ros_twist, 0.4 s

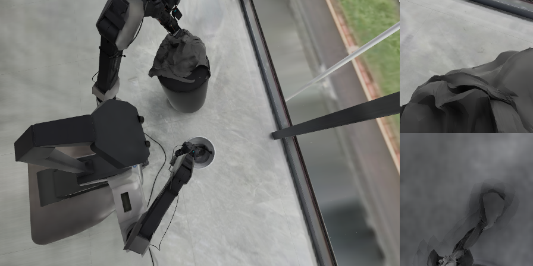R 335 -55 188, 66 -7 -75, -11 -99 0, 79. L 427 549 552, 42 14 -89, 31 -95 0, 0. Camera 331 -94 1205, 5 16 -99, 95 -31 0

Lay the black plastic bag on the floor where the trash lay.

right_twist: {linear: {x: 0.000, y: 0.000, z: 0.000}, angular: {x: 0.00, y: 0.00, z: 0.00}}
right_gripper: {position: 0.080}
left_twist: {linear: {x: 0.000, y: -0.001, z: -0.019}, angular: {x: 0.00, y: 0.00, z: 0.00}}
left_gripper: {position: 0.000}
